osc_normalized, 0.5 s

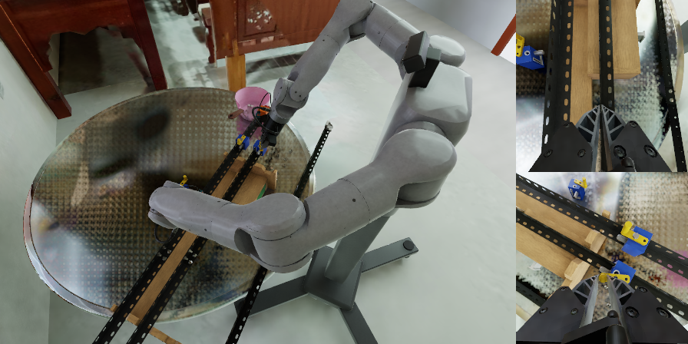R 427 -50 143, 32 17 -93, 47 -88 0, 11. L 461 317 107, 0 -31 -95, -100 1 0, 2. Camera 120 640 940, 26 -56 -78, -91 -42 0

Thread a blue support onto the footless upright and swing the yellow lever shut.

[0.064, 0.021, 0.000, -0.001, 0.012, -0.422, 1.00, 0.000, 0.000, 0.000, 0.000, 0.000, 0.000, 1.00]
